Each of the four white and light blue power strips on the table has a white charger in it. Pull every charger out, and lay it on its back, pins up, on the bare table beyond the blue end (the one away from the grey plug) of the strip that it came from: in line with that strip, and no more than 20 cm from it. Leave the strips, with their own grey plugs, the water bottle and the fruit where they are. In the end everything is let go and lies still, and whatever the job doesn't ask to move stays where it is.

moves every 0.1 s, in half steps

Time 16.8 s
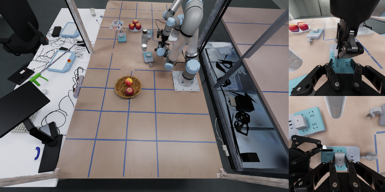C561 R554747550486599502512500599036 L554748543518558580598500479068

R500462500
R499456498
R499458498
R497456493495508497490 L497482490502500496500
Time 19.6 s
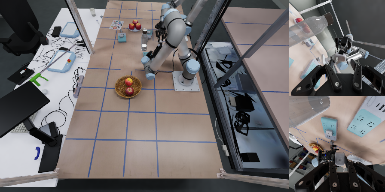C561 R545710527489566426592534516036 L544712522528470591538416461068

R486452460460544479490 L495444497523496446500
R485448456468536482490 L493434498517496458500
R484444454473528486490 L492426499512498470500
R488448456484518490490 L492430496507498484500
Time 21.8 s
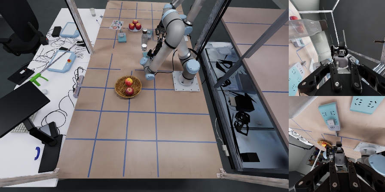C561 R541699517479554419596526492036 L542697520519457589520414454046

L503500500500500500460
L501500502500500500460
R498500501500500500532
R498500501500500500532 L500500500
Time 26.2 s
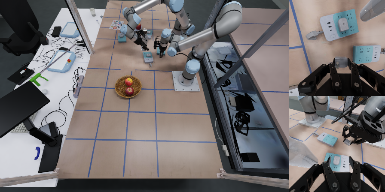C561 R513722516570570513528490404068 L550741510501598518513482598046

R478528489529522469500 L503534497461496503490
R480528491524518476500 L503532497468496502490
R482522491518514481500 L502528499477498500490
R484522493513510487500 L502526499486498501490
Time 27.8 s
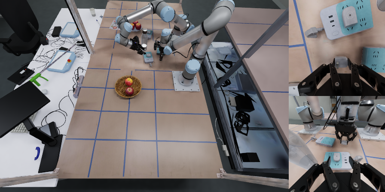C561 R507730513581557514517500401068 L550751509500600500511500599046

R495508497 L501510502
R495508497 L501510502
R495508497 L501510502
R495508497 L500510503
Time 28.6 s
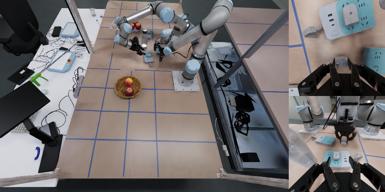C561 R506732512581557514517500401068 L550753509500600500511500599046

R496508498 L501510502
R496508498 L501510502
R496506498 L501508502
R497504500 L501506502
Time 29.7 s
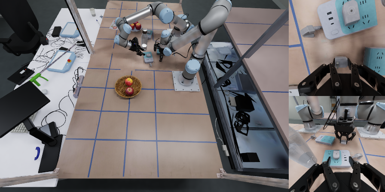C561 R505733512581557514517501401068 L551754509500600500512500599046

L498498501500500500521
L499498498500500500521
L499482498500500500521
L499468498500500500521
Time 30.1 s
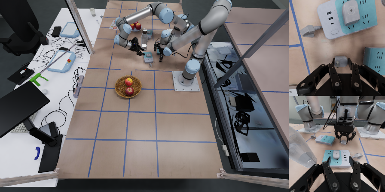C561 R505733512581557514517501401068 L551754509500600500512500599058

L497442500500500500517
L498420501
L498416501
L500418500
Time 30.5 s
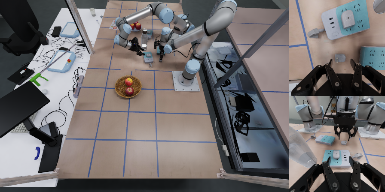C561 R505733512581557514517501401068 L550746509500600500512500599068

L500440500
L500460500
L500478500
L500488500
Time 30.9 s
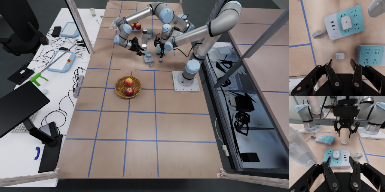C561 R505733512581557514517501401068 L551740509500600500512500599068

L500494500
hold
hold
hold
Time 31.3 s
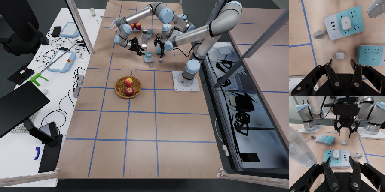C561 R505733512581557514517501401068 L551739509500600500512500599068

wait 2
L493502501500498503500
L477504503496496511500
L453508505493494523500
L428508509489490537500
L404504518489484553500
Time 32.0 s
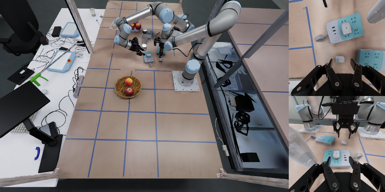C561 R505733512581557514517501401068 L545740510491600498509503600068

L391496524489480563500
L384486532494476572500
L388474536499472575500
L399464538503472574500
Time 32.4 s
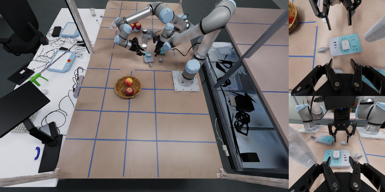C561 R505733512581557514517501401068 L533739513468594492500508600068

L415458535508472568500
L437460530511476558500
L456466522510480544500
L474478513507488528500
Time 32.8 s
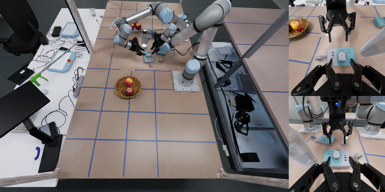C561 R505733512581557514517501401068 L523734517443582490486502599068

L487488506504492517500
L494494502502496509500
hold
hold
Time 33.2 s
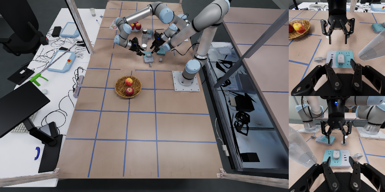C561 R505733512581557514517501401068 L522732518439578490484500599068

hold
hold
hold
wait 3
R502508506500500500521 L493508501
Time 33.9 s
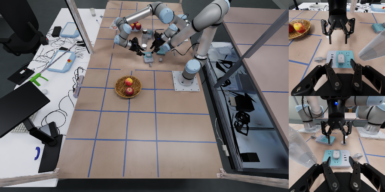C561 R505733512581557514517501401068 L522733518439578490484500599068

R503518510500500500521 L488516502500500497500
R504528517500500500521 L483524501501500494500
R504532520499500498521 L478528502501500494500
R504528517499500498510 L481522502
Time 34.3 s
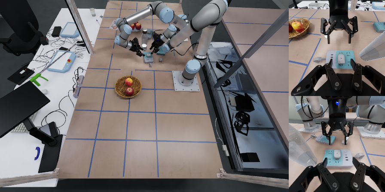C561 R506736514581557514517500401089 L520735518440579490484500599068

R505526516 L483524501502498496500
R507526515 L486524501
R507524512 L486522501
R509524511 L488522502
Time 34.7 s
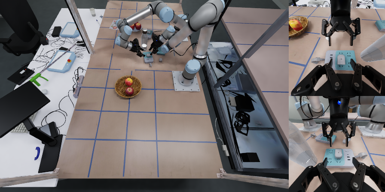C561 R507739515581557514517500401088 L519738518441580490483500599068

R511522507 L488522502
R512520506 L490522500
R511518504 L490520500
R510518502 L492518499
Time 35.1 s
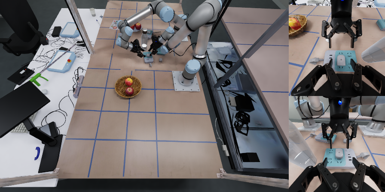C561 R508741516581557514517500401088 L517741518441580490483500599068

R510516502 L493518501
R508514501 L494516499
R508514501 L494516499
R508512501 L494514499
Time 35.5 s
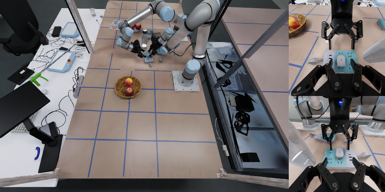C561 R509743517581557514517500401088 L517743518441580490483500599068

R508510501 L494512499
R507508499 L496510501
R507508499 L497510500
R507508499 L497508500
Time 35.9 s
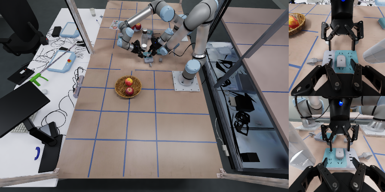C561 R510744517581557514517500401088 L516744517441580490483500599068

R507508499 L497508500
R506508498 L497508500
R504508499 L497508500
R504508499 L497508500
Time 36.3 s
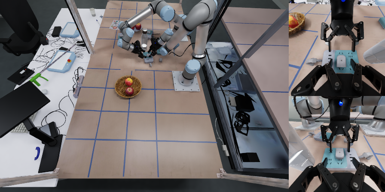C561 R511745517581557514517500401088 L516745517441580490483500599068

R504506499 L497508500
R506506501 L497508500
R507506499 L497508500
R507506499 L496508501
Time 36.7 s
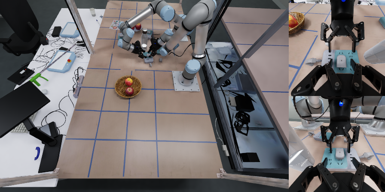C561 R511746517581557514517500401088 L516746517441580490483500599068

R506508498 L496508501
R504506499 L497506500
R502504499 L497504500
hold
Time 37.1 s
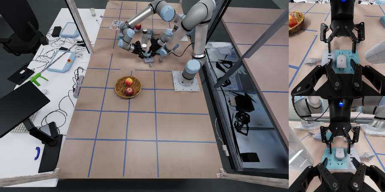C561 R512746517581557514517500401088 L516747517441580490483500599068

hold
hold
hold
L498500501499500498460
L500498500499502498460
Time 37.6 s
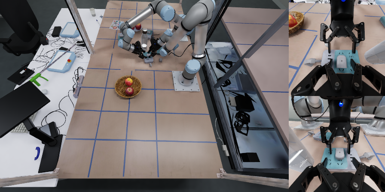C561 R512747517581557514517500401088 L515747517441580490483500599068

L500498500499502498460
L498498501
R507502502 L498498501500500500460
R513502503 L498498501500500500460
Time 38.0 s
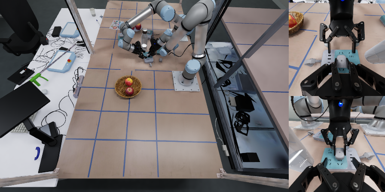C561 R512747517581557514517500401088 L515747517442581490484501599036

R518504503 L498498501501500502464
R518502503 L500498500501500502464
R520502502 L500498500501500502464
R518502503
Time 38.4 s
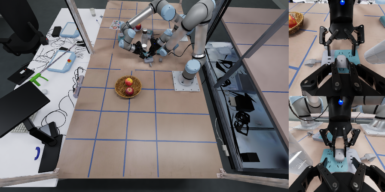C561 R514747517581557514517500401088 L515747517441580490484500599036

R517502502
R515504503
R514504502
R513502503
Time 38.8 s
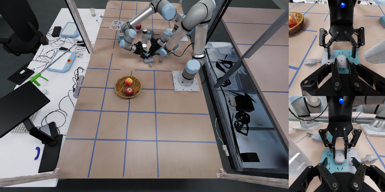C561 R516748518581557514517500401088 L515747517441580490484500599036

R510502502
R510502502
R508502501
R508502501
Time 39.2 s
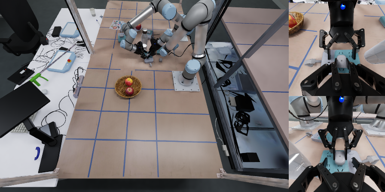C561 R517748518581557514517500401088 L515747517441580490484500599036

R508502501
R507502502
R507502502
R507502502
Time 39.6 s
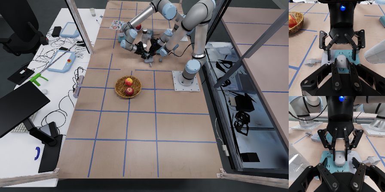C561 R518748518581557514517500401088 L515747517441580490484500599036

R508502501
R508502501
R508502501
R507502502
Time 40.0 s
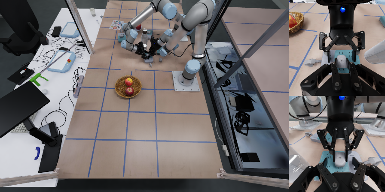C561 R519749518581557514517500401088 L515747517441580490484500599036

R506500501
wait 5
L500496500
L500492500
L500482500
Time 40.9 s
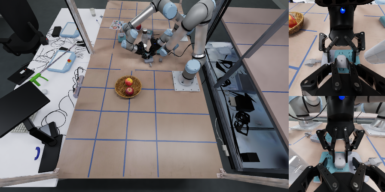C561 R520749518581557514517500401088 L515747517441580490484500599036

L500472500
L500464500
L500456500
L500458500
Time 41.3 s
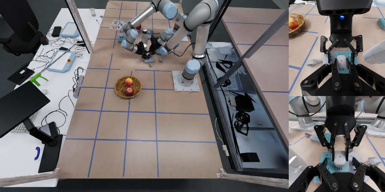C561 R520749518581557514517500401088 L515743517441580490484500599036

R491492502 L497464500502498499490
R486482501 L496470501503498500490
R477474500 L493474501504498502490
R473468501 L491476502507498502490
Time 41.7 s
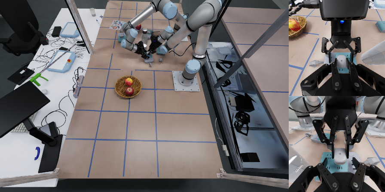C561 R518747518581557514517500401088 L515739517441580491483499599036

R476472502 L491480502505498503490
R476472502500502500500 L491482502508498504490
R473472501499504498500 L491484502509498505490
R470470501499506498500 L491484502509498505490
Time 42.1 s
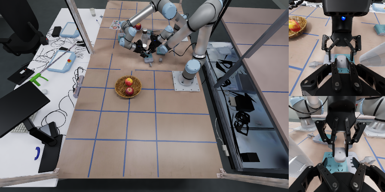C561 R515743518581557513516500401088 L514737518440580493482496598036

R466468502497508497500 L493486501511498507490
R466466502497508497500 L493486501511498507490
R464466503497508497500 L493486501511498507490
R464466503497508497500 L493486501512496506490
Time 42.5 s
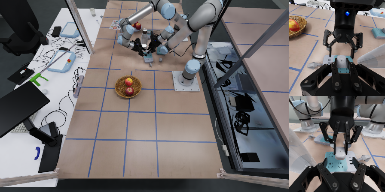C561 R511739518582556510513499401088 L512735518438578496482491598036

R468472502497506497500 L494488502509496505490
R468472502497506497500 L494488502512496506490
R468472505497508497500 L494488502512498506490
R467470506497510497500 L493488501512498506490
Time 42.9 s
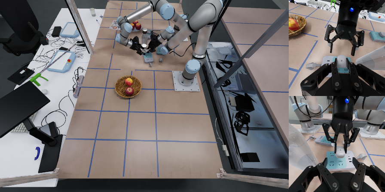C561 R507735518583555507510498401088 L512733518436577498481486597036

R465470508496512495500 L493488501513498507490
R464468506496512495500 L493488501512496508490
R462468507496512495500 L493488501512496508490
R462468507496512495500 L493488501512496508490
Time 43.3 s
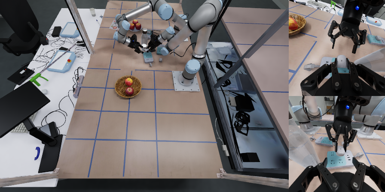C561 R503732519584554503506496400088 L510731519433574502480480596036

R467472506496510495500 L493492501511498507490
R466472509496510495500 L493490501512498506490
R468472511496512495500 L491490502512498506490
R466472512495512497500 L490488500513496507490
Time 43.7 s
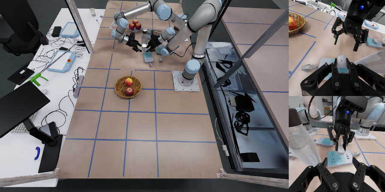C561 R500728520585553499502495400088 L509730519431572504480475595036

R466470515495514497500 L488486502513496507490
R466470515495514497500 L488486502513496507490
R466468515495514494500 L488486502515496509490
R464468513495514494500 L488486502515496509490
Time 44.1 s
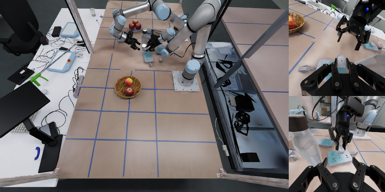C561 R495724522586551492495493400088 L508728519428569507479468593036

R470474511496512495500 L493490501512496506490
R472474513496514495500 L490488500513496507490
R473474514495514494500 L488486502516496507490
R473472517495516494500 L486484501518496509490
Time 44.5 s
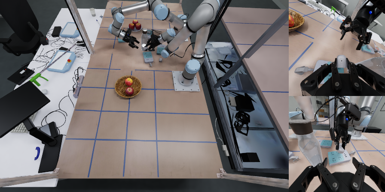C561 R492721523586549487490491401088 L506726519426566510479462590036

R471470518494518492500 L484482503519496511490
R469468519494518492500 L483480504519496511490
R474474516493516495500 L487484503515496509490
R463460525491524492500 L475472504524494514490
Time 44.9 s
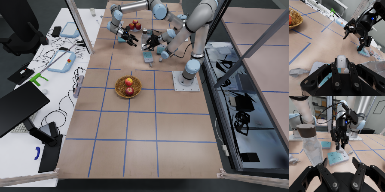C561 R489717525586547480483489402088 L504723520423562514479455587036

R454446532488532489500 L467460506533492519490
R443432541486540486500 L458448508543490525490
R438422547485546484500 L451440509548488528490
R438420550485550484500 L446434510551488528490
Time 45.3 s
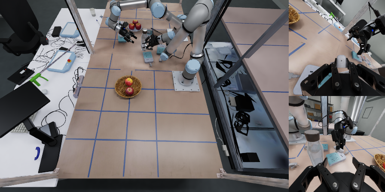C561 R482710530584540464467486407088 L499717521417552520481439577036

R439420552483550483500 L444430510552488530490
R449428549483552483500 L442426511554488531490
R460434545483552483500 L442426511554486531490
R474448531485546484500 L449434510548488528490
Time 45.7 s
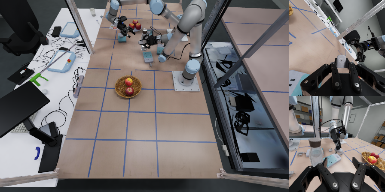C561 R477702535578532447450483415088 L493710522411537525485424563036

R488458520487540487500 L456442510542490523490
R498466510488534489500 L463450509535492521490
R503472503490530490500 L468456508531492519490
R506474495491526492500 L471460508528494516490
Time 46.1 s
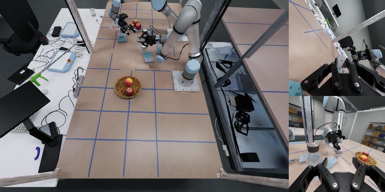C561 R475697537570525433436482426088 L488702523406524526491413548036

R508476488492524493500 L472460507528494516490
R511474481492522493500 L472460507527494514490
R511474478492522493500 L472460507525494516490
R511478481493518495500 L478468505520494512490
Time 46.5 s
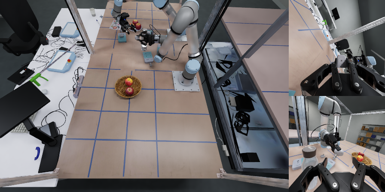C561 R476695535564520426428482433088 L484697524404515526496408538036

R512464467493516495500 L469450507520494512490
R514448450495512497500 L462434510519494511490
R511438447497508497500 L459422513515496509490
R510430448 L459416515509498505490
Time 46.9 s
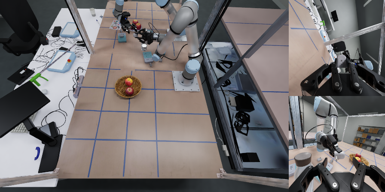C561 R478689530559517421423482438088 L480690525403507524500404530036

R504434463 L464424513505500503490
R498438476 L472432513
R497456487 L481452508
R497470493 L488470504
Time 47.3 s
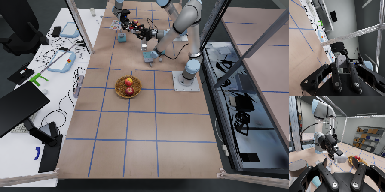C561 R478682527559517421423482439088 L476682527403506524501404528036

R499482496 L494484502
R499490498 L497492503
R499494498 L498496501
R499496498
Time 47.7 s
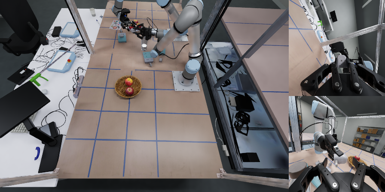C561 R478681527559517421423482439088 L475680527403506524501404528036

hold
hold
hold
hold
hold
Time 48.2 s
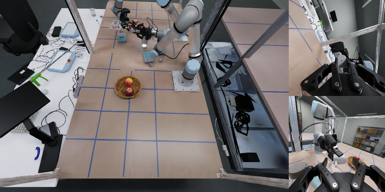C561 R478680526559517421423482439088 L475680527403506524501404528036

R500502500500500500460
R498502501500500500460
R498502501500500500460
hold
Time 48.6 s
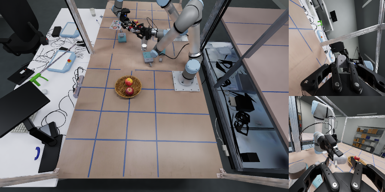C561 R478680526559517421423482439071 L475680527403506524501404528036

R498500501500500500460
R498500501500500500460
R498500501500500500460
R498500501500500500460
